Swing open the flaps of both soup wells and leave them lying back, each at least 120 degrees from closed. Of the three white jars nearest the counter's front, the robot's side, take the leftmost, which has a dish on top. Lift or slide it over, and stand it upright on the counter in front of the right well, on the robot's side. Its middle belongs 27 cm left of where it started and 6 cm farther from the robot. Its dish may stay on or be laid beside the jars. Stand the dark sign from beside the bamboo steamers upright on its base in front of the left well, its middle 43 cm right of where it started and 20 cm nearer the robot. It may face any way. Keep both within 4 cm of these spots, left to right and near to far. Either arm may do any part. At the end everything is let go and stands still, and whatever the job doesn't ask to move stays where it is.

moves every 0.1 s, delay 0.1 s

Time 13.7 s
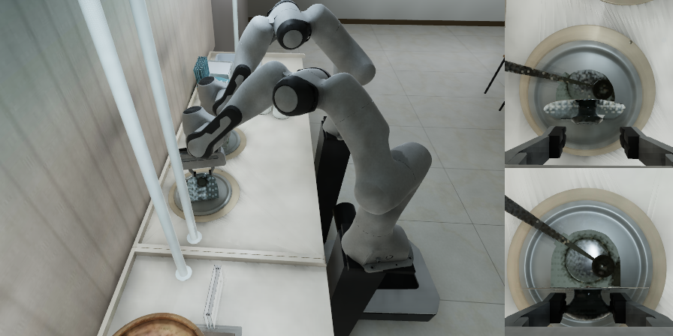C544 R456741554501600504598500479044e536608542 L451733474503599485599499513053e538616439

L494498506
L495501505
L495503504
L495503504
L495503504
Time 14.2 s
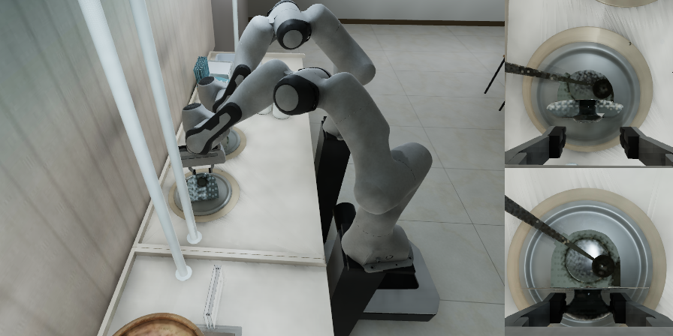C544 R456741554501600504598500479044e536608542 L451731475503598483599499513053e539616440

L496504503
L496505502
L497505501
L498504500
L499502500
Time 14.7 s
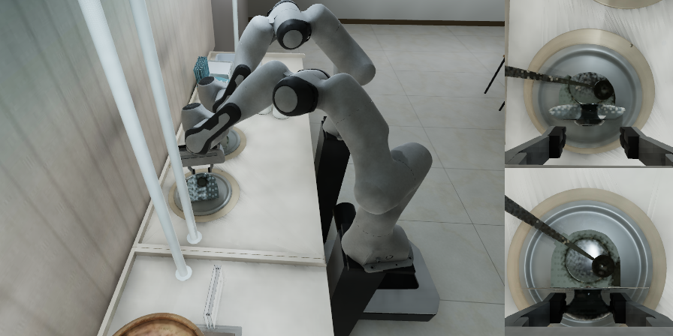C544 R456741554501600504598500479044e536608542 L450732476502598483599500513053e539617440

hold
hold
L500498499
hold
hold
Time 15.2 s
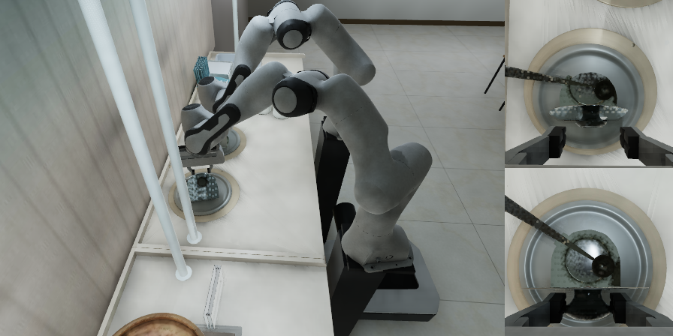C544 R456741554501600504598500479044e536608542 L449732476502598483599500513053e538618440

hold
L502499500
L502499501
L502499501
L499502512
L497505523
L494512533
L491520540
L492533529
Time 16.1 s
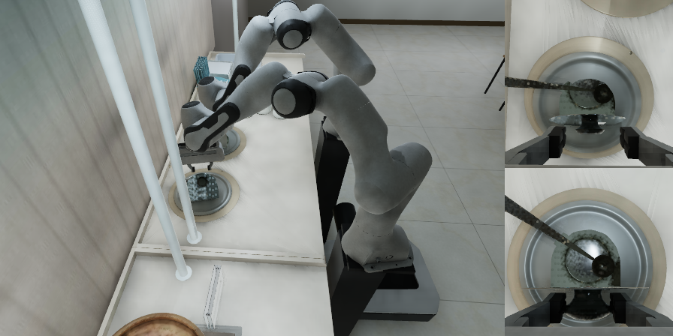C544 R456741554501600504598500479044e536608542 L449732482503599483599499513053e538621441

L493543516
L494548504
L494547498
R499500495507500499500 L494531490
R498500490514500497500 L495515483
